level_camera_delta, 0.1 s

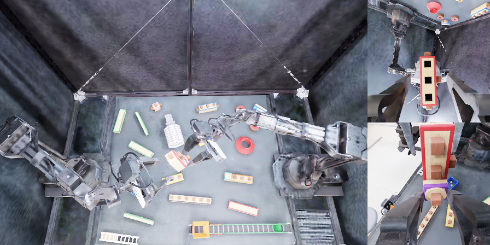R -4 719 183, -74 42 -52, -51 15 85, 30. L -75 702 145, 83 33 44, -51 15 85, 59. Camera 1056, -2 92 40, 100 2 0

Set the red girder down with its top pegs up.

R500500500500500500470 L518501506498500497500
